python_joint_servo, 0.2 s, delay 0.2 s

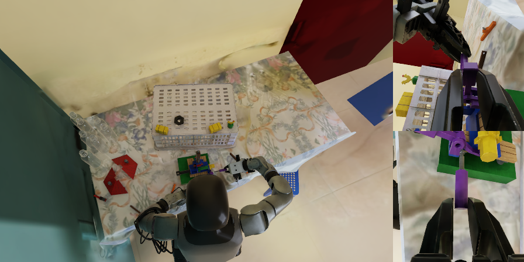R joints -48 -56 60 30 20 -33 50, 258 -122 75, 7 72 -69, 96 14 24, 11. L joints -26 36 -60 14 58 -20 31, 201 -46 81, 40 -92 -4, -20 -4 -98, 13. Camera -43 47 1163, 43 -3 -90, -6 -100 0
right.servo_j([-0.843, -0.986, 1.054, 0.520, 0.343, -0.581, 0.870])
right.gripper.move(0.011)
left.servo_j([-0.450, 0.620, -1.055, 0.252, 1.008, -0.356, 0.534])
left.gripper.move(0.013)

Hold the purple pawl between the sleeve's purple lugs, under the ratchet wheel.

right.servo_j([-0.845, -0.983, 1.059, 0.511, 0.337, -0.572, 0.875])
right.gripper.move(0.000)
left.gripper.move(0.000)
